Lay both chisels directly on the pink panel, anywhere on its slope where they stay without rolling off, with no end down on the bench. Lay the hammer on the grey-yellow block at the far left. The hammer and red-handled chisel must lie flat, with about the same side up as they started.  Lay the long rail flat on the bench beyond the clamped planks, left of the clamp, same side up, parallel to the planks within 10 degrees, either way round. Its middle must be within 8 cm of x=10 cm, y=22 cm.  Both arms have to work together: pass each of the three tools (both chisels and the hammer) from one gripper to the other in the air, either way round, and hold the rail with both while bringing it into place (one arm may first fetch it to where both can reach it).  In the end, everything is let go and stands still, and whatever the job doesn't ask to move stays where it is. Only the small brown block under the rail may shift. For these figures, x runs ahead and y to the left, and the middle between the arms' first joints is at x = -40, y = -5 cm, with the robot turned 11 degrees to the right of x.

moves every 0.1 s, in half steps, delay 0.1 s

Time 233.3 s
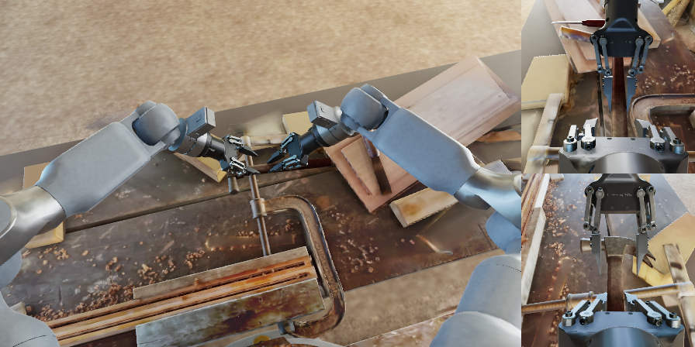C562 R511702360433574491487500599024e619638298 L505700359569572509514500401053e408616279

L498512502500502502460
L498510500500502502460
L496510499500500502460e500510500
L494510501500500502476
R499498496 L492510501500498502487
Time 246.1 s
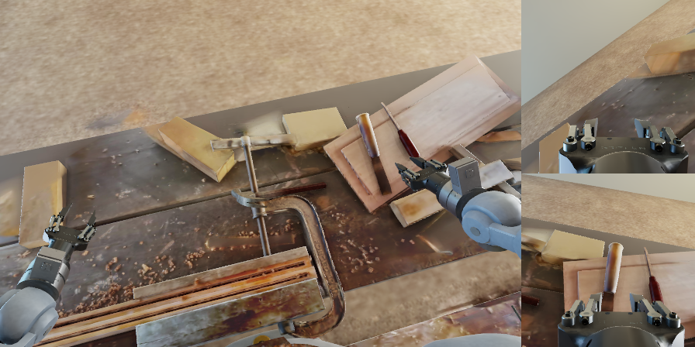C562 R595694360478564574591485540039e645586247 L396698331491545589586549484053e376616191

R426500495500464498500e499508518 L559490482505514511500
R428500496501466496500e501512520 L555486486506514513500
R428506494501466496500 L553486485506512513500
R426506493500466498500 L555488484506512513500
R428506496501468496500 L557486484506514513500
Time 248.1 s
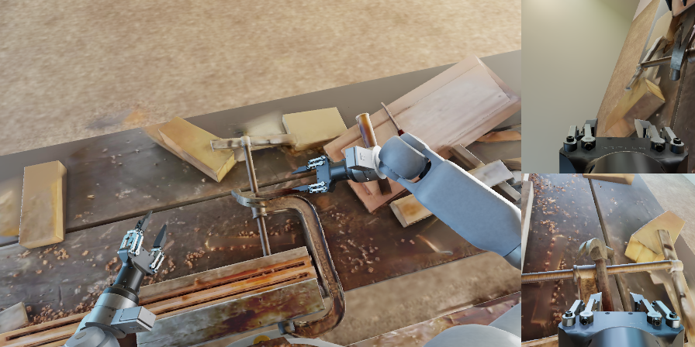C562 R526707352429569515496475597039e635646271 L448685318518525595542585469053e375620194

R478522497502484498500 L525488497503504507500
R475522494500484500500 L525486495505506505500
R484516500500490500500 L523488495503506505500
R490512499500492498500 L513496496
R490510499500494498500 L512494498
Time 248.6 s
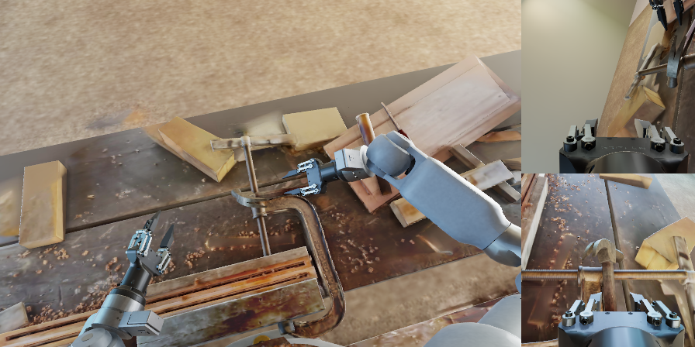C562 R522712351429570508486474596039e631650275 L452684318520524595537588469053e375621195

R490508499500494500500 L510494497502502502500
R490508497500494500500 L510494497
R492508499502494500500 L510496497502502502500
R490508499502494500500 L512496498
R492508497500494500500 L510496497502502500500
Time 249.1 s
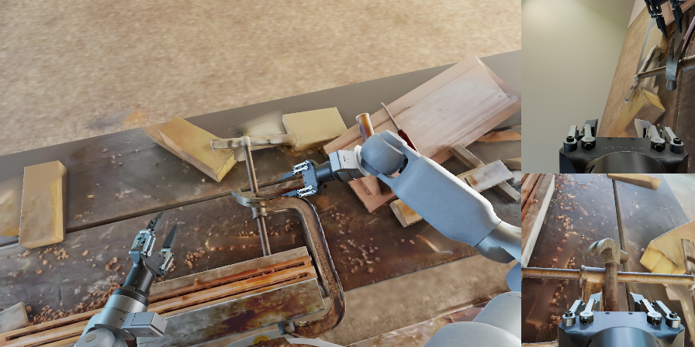C562 R519715351429570505480474594039e629652277 L454683317521524595535588470053e375622196

R496504497 L507496497
L502498498
hold
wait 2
R496504501494498497500
R493508503490496497500
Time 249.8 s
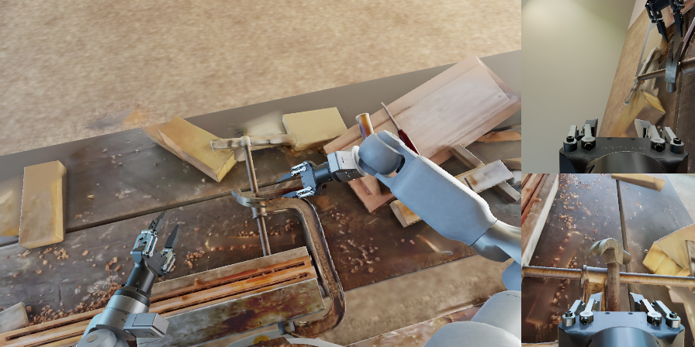C562 R519716350429571502478475594039e626654280 L455683317522523595535589470053e375622196

R485516506480492495500
R481528507473490492500
R478528511477492495500
R484528512482496495500
R489526506492500497500
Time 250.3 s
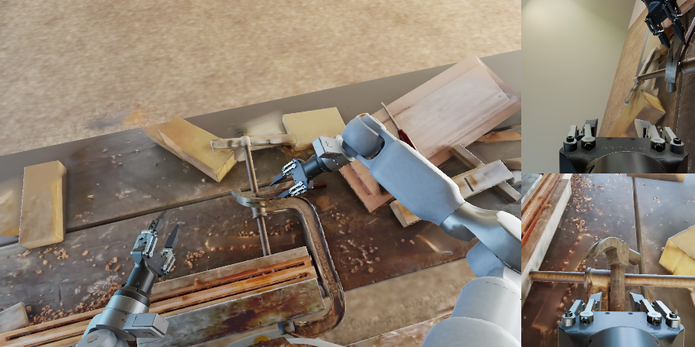C562 R514721351433572485470493595039e617657288 L455683317522523595535589470053e375622196

R488522502
R492518499
R492518497
R496510499e499492508
R498506500e503488508
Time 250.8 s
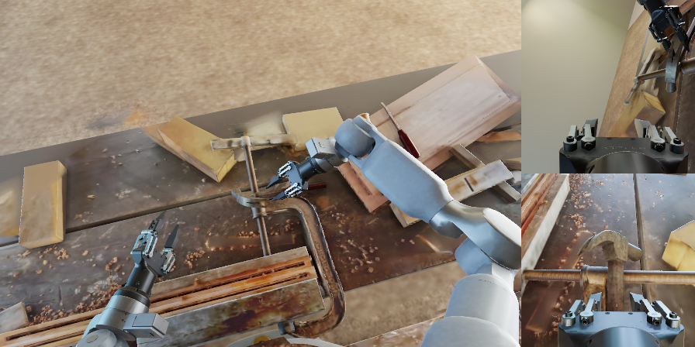C562 R511725351433572483470494595039e613659290 L455683317522523595535589470053e375622196

R502506498498500498461
R504504499498500498461
R504504501500500500472
R504504501500500500477
R502504498500500500477
